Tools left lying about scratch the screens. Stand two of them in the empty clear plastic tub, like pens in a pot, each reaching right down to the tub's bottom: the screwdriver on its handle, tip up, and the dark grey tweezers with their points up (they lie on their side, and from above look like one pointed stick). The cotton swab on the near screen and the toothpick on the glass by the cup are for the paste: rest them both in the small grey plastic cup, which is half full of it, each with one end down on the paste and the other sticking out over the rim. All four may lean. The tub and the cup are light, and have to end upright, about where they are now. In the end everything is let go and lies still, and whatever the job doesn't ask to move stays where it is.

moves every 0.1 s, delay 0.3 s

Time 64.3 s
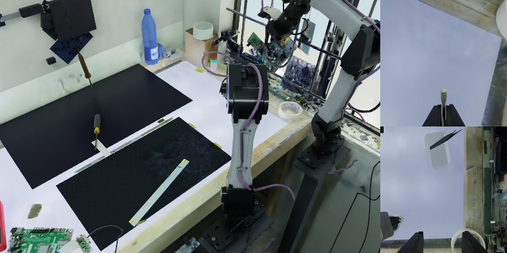C542 R573643524469589535576501565027 L559697501541572555588485455003

L496516496
L495516496
L495516496
L496516496
L496516496
L496516496
L496515496
L496515496
L496514496
L496511496
L496510497
L496510497
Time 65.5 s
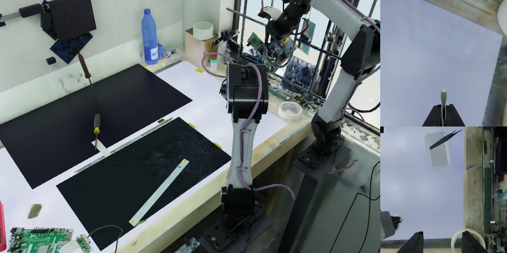C542 R573643524469589535576501565027 L559698501541573555588484455003

L496509497
L496509497
L496509497
L496509497
L496509497
L496508498
L497506499
L498507498
L498507497
L498507497
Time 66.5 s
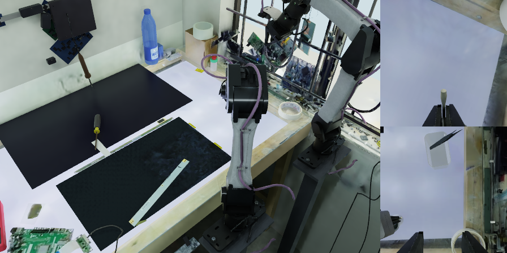C542 R573643524469589535576501565027 L558699501541573555588484455003

L498504497498500501526
L498502497498500501526
L498502497498500501518
L498501497
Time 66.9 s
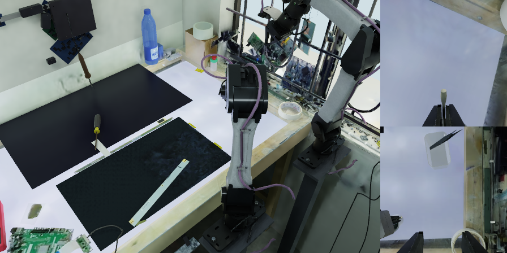C542 R573643524469589535576501565027 L558699501541573555588484455006

L499501497
L499501497
L499501497
L499501497
L499501497
L499501498
L499501498
L499501498
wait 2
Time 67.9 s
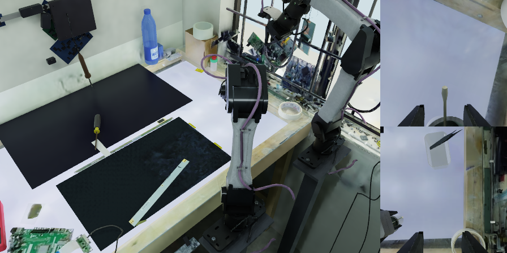C542 R573643524469589535576501565027 L558699501541573554588484455027

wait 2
L494487502499499501507
L490474506499499501507
L477461517498498501500
L466452527498498501500
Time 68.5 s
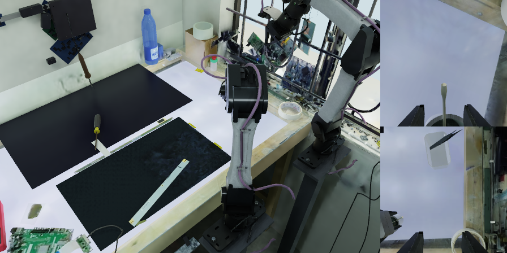C542 R573643524469589535576501565027 L558700500541574553588484455029

L461460526496498501500
L463479516492499500500
L468495506488500499500
L484503498489502498500
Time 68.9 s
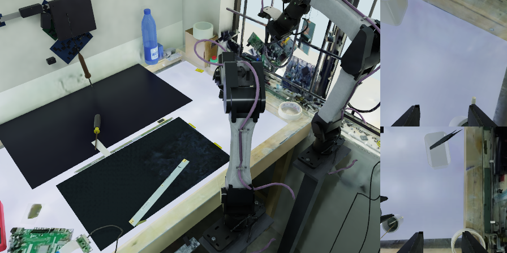C542 R573643524469589535576501565027 L549687508537574556590486458033

L482499499492501498500
L477495501493501497500
L467491507494500497500
L475493505496500498500
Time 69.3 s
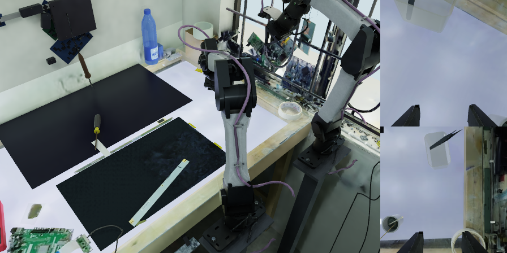C542 R573643524469589535576501565027 L537684513534579551591485463033

L475497499496500498500
L476500496495500497500
L469498501496500497500
L476498500497500497500
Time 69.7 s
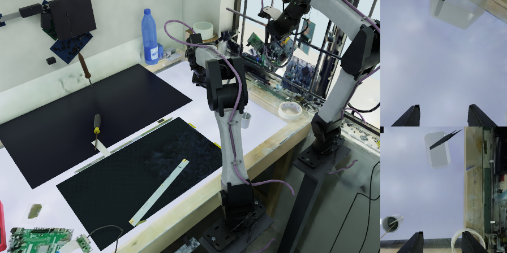C542 R573643524469589535576501565027 L525682516533581549593483466033

L474499496497499497500
L474500493497499497500
L468500495497499497500
L478500496498500497500
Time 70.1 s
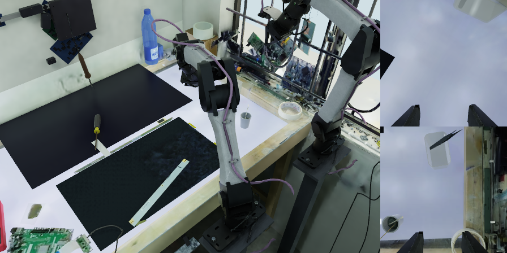C542 R573643524469589535576501565027 L514682517531582547594482470033

L475501493498499497500
L475502490498499497500
L469502490500498497500
L478501493
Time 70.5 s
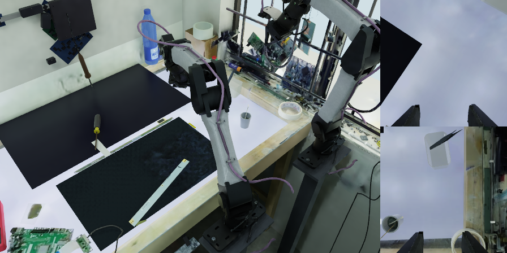C542 R573643524469589535576501565027 L503683515530583546595481473033

L476502490500498498500
L475502490501498499500
L469503489502497499500
L478502493
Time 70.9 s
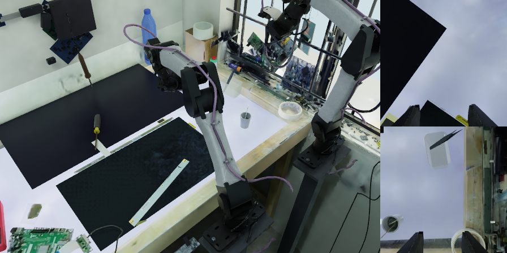C542 R573643524469589535576501565027 L493684512528584547596480478033

L475504490502498500500
L475506489502497501500
L470508486503496501500
L478506490503498501500
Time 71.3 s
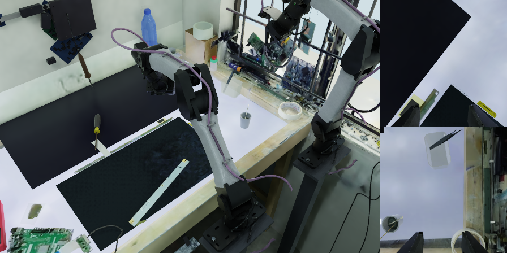C542 R573643524469589535576501565027 L483685508525584548597482482033

L474501488504497502500
L472497488506496504500
L469499484506495505500
L476493489506496504500
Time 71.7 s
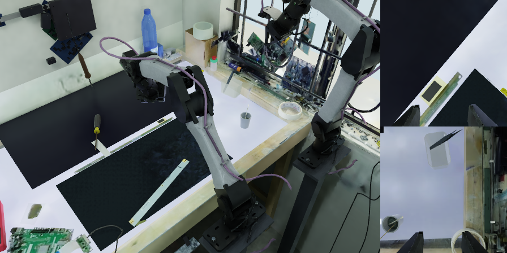C542 R573643524469589535576501565027 L473689503522585549598482487033

L472484490508496507500
L469479491509496508500
L466483486508495509500
L473483490507496507500
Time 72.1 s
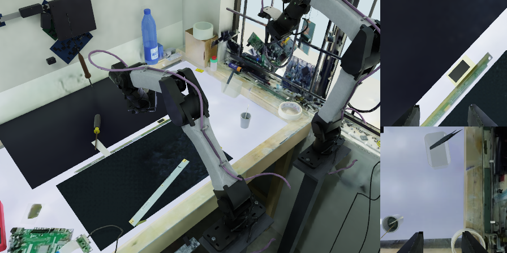C542 R573643524469589535576501565027 L465695496518585550598483494033

L471485488507496507500
L469484489507495507500
L464486486507494508500
L473484490506496507500
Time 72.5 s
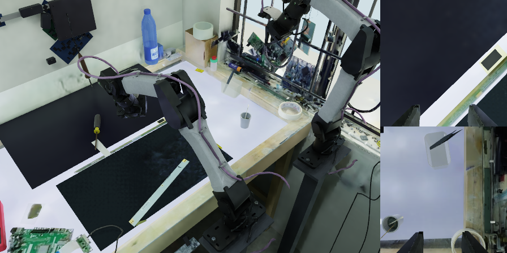C542 R573643524469589535576501565027 L455696491511583554599487499033

L471486490506496506500
L469488490505496506500
L463490488506495506500
L471491493505496505500
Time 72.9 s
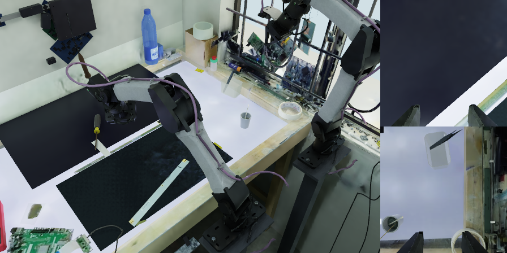C542 R573643524469589534576501565027 L445696486504582557600492505033

L467496492505496505500
L467502492505497504500
L464504492505496504500
L471503494504497503500
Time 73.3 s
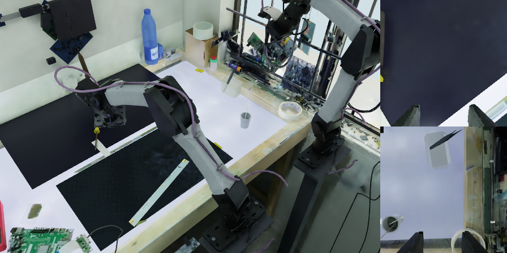C542 R573643524469589534576501565027 L435695481497581559599496511033

L476503496504498502500
L482503500505499502500
L485504502505500502500
L487505502504500502500
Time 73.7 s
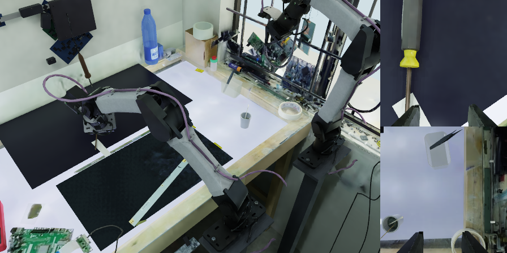C542 R573643524469589534576501565027 L426698476492580560599498517033

L488505502504500502500
L489503503504500502500
L489501503504501502500
L490501503504501502500
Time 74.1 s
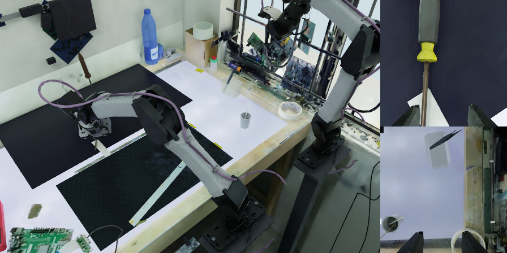C542 R573643524469589534576501565027 L422701474490579560598498519033

L490501503504501501500
L491500503504500501500
L493497505504501501500
L495496506504501501500
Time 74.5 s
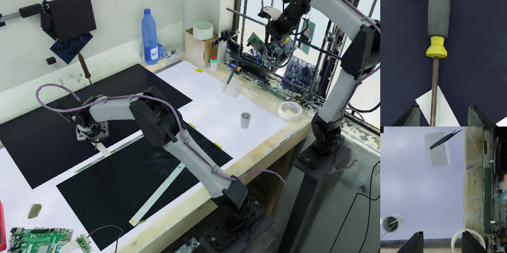C542 R573643524469589534576501565027 L420703473489579560598499520033

L496495507504501501500
L497495507504501501500
L497495507504501501500
L497495507504501501500
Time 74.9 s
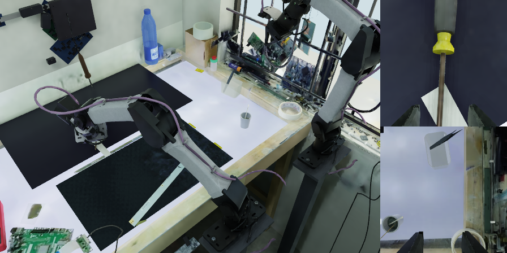C542 R573643524469589534576501565027 L418704472488579560598499520033

L498495507504501501500
L498496506504501501500
L498496506504501500500
L499497506503501500500
L500497506503501500500
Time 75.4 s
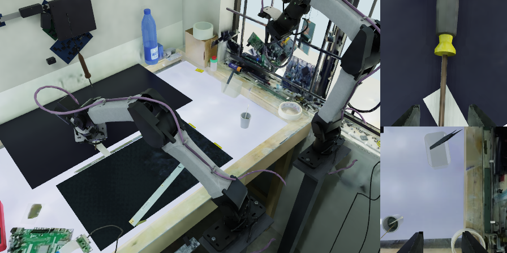C542 R573643524469589534576501565027 L418704472487578561598500520033

L499497505503501500500
L499497505503501500500
L499497505503501500500
L499497505503501500500
L499497505503501500500
L499497505503501500500
L499498504
L499498503
L498498502
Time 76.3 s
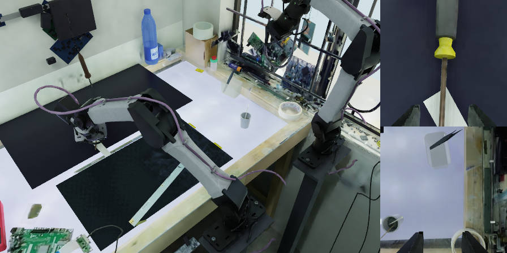C542 R573643524469589534576501565027 L418704473488578562598500520033

L499498502
L498499502
L498498502
L498498502
